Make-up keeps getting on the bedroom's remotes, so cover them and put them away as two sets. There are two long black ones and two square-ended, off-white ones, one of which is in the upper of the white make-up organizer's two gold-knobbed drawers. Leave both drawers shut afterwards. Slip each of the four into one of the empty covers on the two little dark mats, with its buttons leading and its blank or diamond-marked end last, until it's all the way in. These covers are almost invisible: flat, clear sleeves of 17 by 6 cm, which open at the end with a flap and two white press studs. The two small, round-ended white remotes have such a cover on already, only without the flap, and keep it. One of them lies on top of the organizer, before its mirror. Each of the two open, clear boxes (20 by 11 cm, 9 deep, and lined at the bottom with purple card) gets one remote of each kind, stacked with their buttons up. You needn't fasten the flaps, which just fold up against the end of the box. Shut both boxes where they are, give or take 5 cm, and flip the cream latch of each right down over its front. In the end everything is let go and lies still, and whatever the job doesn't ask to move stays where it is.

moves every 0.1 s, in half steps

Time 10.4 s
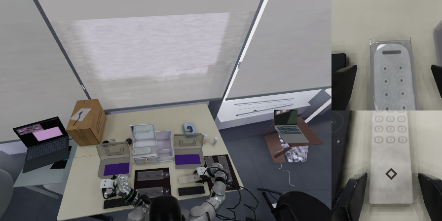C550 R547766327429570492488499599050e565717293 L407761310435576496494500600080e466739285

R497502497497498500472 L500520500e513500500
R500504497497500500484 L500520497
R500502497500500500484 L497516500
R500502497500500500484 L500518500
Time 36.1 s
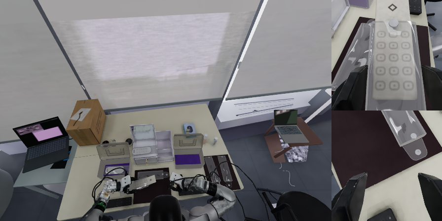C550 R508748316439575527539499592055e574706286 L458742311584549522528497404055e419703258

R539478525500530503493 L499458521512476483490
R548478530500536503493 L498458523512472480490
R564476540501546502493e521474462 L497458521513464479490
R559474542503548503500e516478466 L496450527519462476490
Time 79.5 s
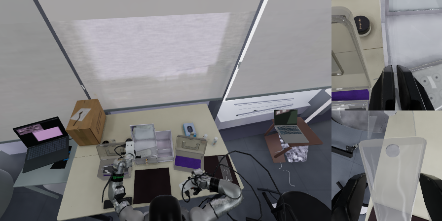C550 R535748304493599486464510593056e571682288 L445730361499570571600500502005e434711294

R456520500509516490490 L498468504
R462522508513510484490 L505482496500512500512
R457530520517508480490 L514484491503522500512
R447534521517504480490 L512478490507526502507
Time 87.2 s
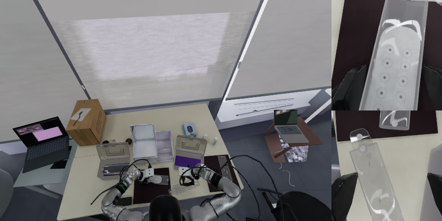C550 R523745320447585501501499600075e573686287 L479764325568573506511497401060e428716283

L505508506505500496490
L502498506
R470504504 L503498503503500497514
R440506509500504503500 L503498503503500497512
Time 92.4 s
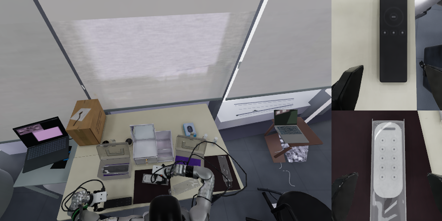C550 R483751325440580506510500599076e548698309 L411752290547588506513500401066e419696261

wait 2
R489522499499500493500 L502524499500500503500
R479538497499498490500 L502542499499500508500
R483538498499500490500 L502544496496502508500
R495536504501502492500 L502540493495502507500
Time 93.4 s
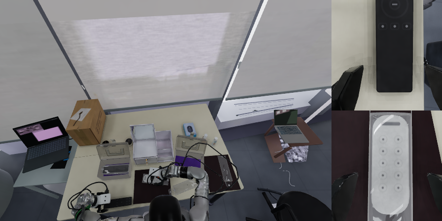C550 R479760325445583506510500600076e542702310 L412763290542591506512501401066e419700262

R497518497 L500516497
R500518497 L502516499
R500520497 L498514501
R501524494 L497518500
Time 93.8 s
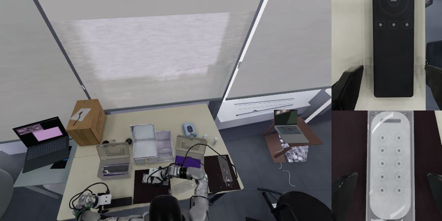C550 R479763325445583506510499600076e542704310 L412765289542591506512501401066e419701262

R502522496 L498518501
R502516496499500498491 L498510501498500501489
R502510496499500498491 L500504500498500501489
R501508494499500498494 L500502500498500501493
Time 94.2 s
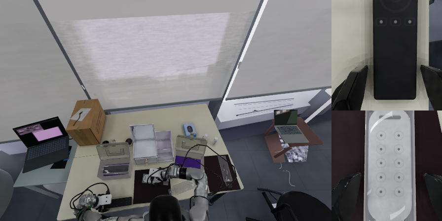C550 R479764326445583506510499599068e541705310 L412767289542591505512500401056e419703262

R501506494
R501506494
R502506496
R502506496499500498473 L498502501501500502473
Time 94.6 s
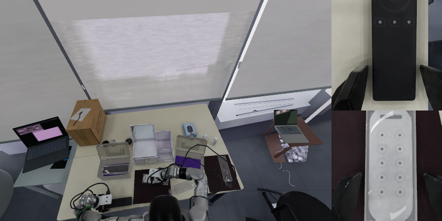C550 R479764325445584506510499599062e541705310 L412767289541591505512500401050e419703262

R502504496499500498473 L498500501501500502473
R502502499500500500484 L500500500500500500484
R502502499500500500484 L500500500500500500484
R502502499500500500484 L500500500500500500484
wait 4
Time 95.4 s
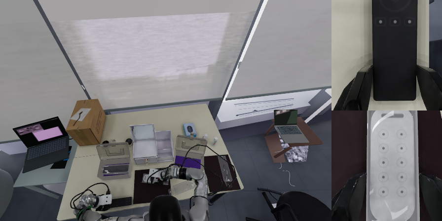C550 R479765325445584506510499599056e542705310 L412767289541591505512500401045e419703262

R506472501
R510444502
R533410509500504503490
R546390514501508507490
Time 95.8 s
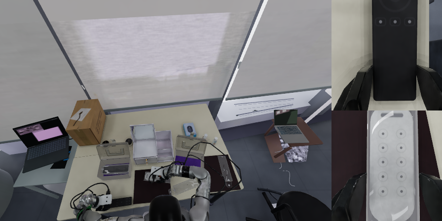C550 R485756327447584508513499599056e546699309 L412767289541591505512500401045e419703262

R575398521502510509490
R582410517501508510490
R580432524502506509490
R566446526504500507490
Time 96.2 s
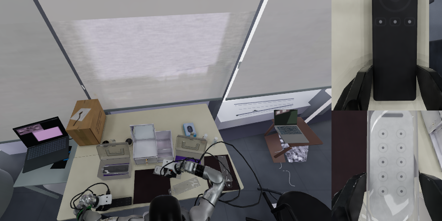C550 R501743330445583511520501598056e560690303 L412767289541591505512500401045e419703262

R558456530505498506490
R542468525507500505490e526496478
R545476533505500503490e522502479
R553478536505498503490
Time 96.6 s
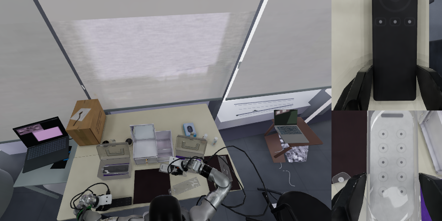C550 R510739333443581510519502598056e565689298 L412767289541591505512500401045e419703262

R572474549507500502490
R551480536507498502490
R552486535
R561486535504500499490
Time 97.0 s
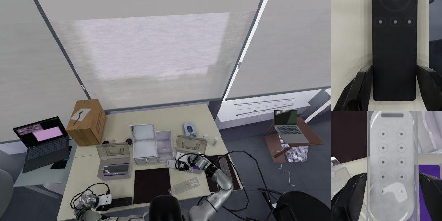C550 R520737339442581510518501598056e567689296 L412767289541591505512500401045e419703262

R571486542506504498490
R558488535506502498490
R545494533506502498490
R537498532505502496490
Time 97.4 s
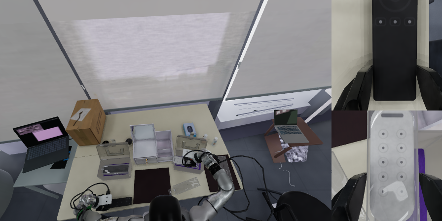C550 R529736344444582512519499598056e568689296 L412767289541591505512500401045e419703262

R531502531505502496490
R526502528
R522500523
R518498522504502499490
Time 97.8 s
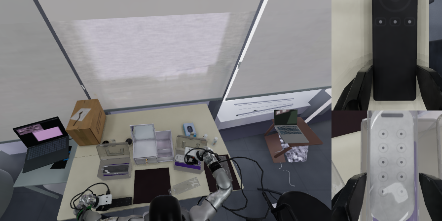C550 R533738348445583513520498598056e566691297 L412767289541591505512500401045e419703262

R515498518
R515498518
R514498517503502497490
R514496517
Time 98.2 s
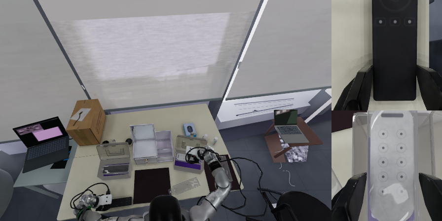C550 R535738350446583513520497598056e566691298 L412767289541591505512500401045e419703262

R512496511
R505492509
R502492506
R502494506
R502494506
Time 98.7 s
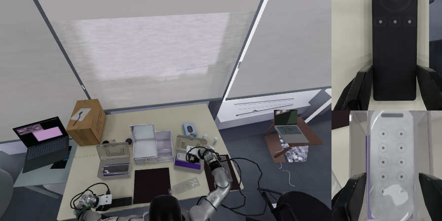C550 R536738350446583514520497598056e565692299 L412767289541591505512500401045e419703262

R502492506
R501494504
R500494503
R498494504
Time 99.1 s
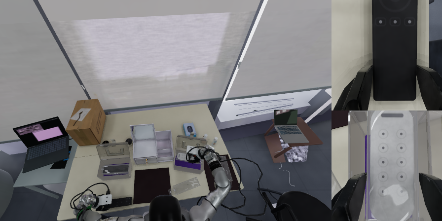C550 R536738350446583514521497598056e565692299 L412767289541591505512500401045e419703262

R500496503
hold
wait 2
R502510499
R503522500
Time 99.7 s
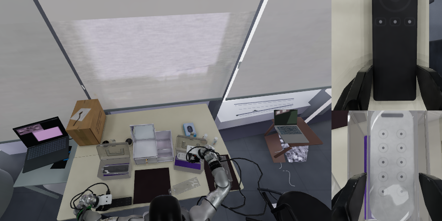C550 R536738351446583515520496598056e565692299 L412767289541591505512500401045e419703262

R504544499
R503560500
R502574499501500502490
R503580500
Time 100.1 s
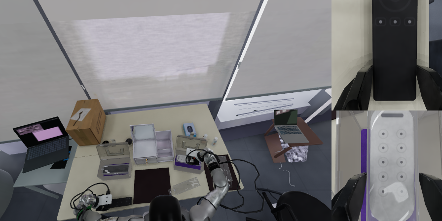C550 R536749351446583515520496598056e564697300 L412767289541591505512500401045e419703262

R503584500502502499490
R504584502
R506566501
R506548501
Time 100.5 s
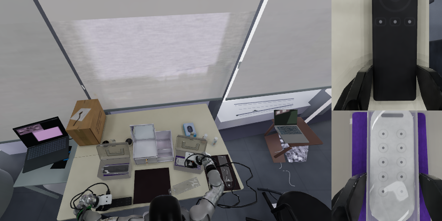C550 R536761351446583516521495598056e562705301 L412767289541591505512500401045e419703262

R507524499
R505516496
R506510495499500498514
R506510495499500498507
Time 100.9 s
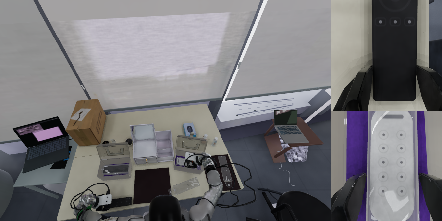C550 R536762352446582517521494598061e561706301 L412767289541591505512500401045e419703262

R504510492
R504510492
R502508493
R503504497
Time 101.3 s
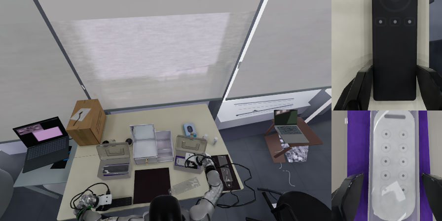C550 R537763351446583516521494598063e561706301 L412767289541591505512500401045e419703262

hold
R503482497500500503500
R507462496
R510432497502500509500
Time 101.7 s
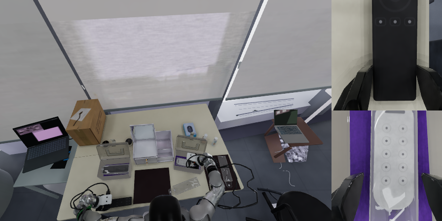C550 R539760350447583516522495597062e563704300 L412767289541591505512500401045e419703262

R506410501503498513500
R506400501504498515500
R507398499504498515500
R499410467501490517500
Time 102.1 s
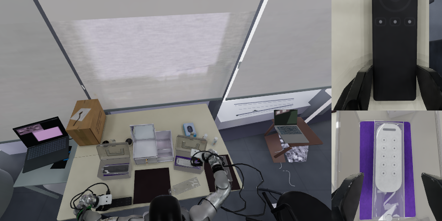C550 R542745349442579517521494598062e568697296 L412767289541591505512500401045e419703262

R490420435498482517500
R483448420497470518507
R479472421495462519507e525502464
R474498425497460518508e518514472
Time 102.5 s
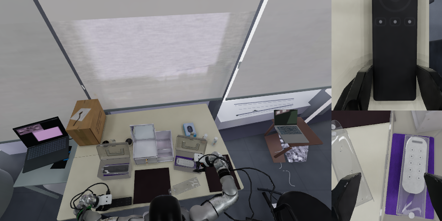C550 R541738336432574504506501600069e573693289 L412767289541591505512500401045e419703262

R475502427502464514500
R477502441506470511500
R473516442504470507500
R471526446502470506500
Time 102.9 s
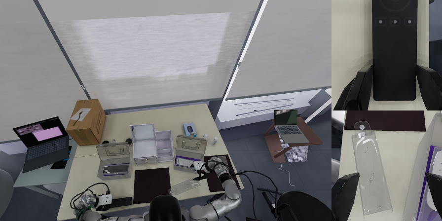C550 R537741324429570491488500599072e575694285 L412767289541591505512500401045e419703262

R474532446501472504500
R483520467501482504500
R481518477501486504500
R480520483501488502500
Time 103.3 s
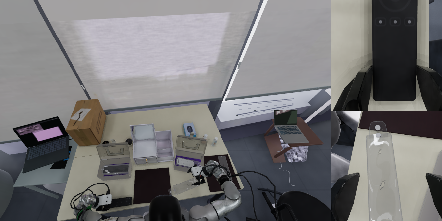C550 R534745318430569483477500597072e575696285 L412767289541591505512500401045e419703262

R481522480501488502500
R483520483501490502500
R484516484500492503500
R487512487498494501500
